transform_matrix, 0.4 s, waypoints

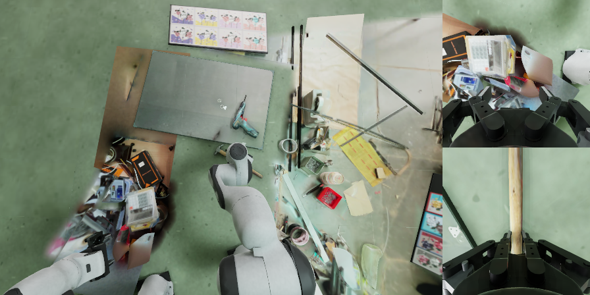R 529 -347 23, 0 0 -100, -65 76 0, 16. L 327 236 311, -2 0 -100, -100 4 2, 85. Camera 468 -257 1044, 14 -4 -99, -30 -95 0
right matrix: -0.762 -0.647 0.000 0.529 -0.647 0.762 0.001 -0.347 -0.001 0.001 -1.000 0.023; gripper: 0.016
left matrix: -0.040 -0.999 -0.024 0.327 -0.999 0.040 -0.002 0.236 0.003 0.024 -1.000 0.311; gripper: 0.085

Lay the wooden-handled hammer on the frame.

right matrix: -0.763 -0.646 0.001 0.528 -0.646 0.763 0.001 -0.346 -0.001 0.000 -1.000 0.082; gripper: 0.000
